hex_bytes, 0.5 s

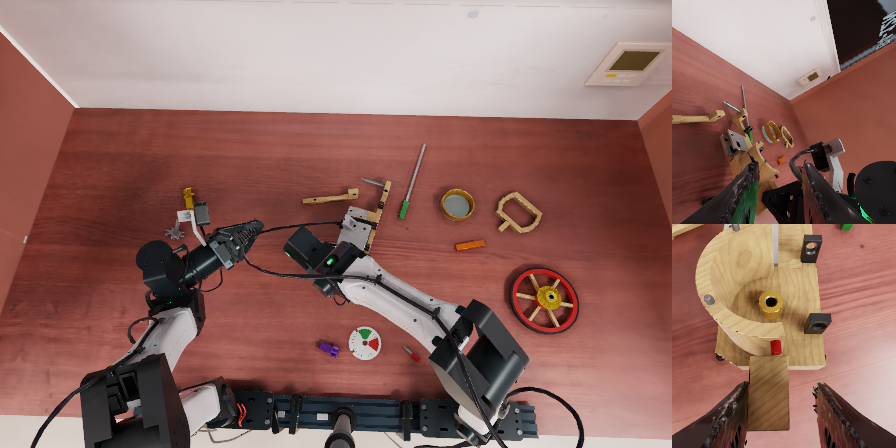R 27 834 256, 20 88 44, 94 -5 -33, 38. L -162 720 289, 78 4 63, 37 -83 -41, 25. Camera 934, -1 93 38, 100 1 0

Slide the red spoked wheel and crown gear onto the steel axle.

8429646E375F7517D39506788F59DC9AE7F086E836
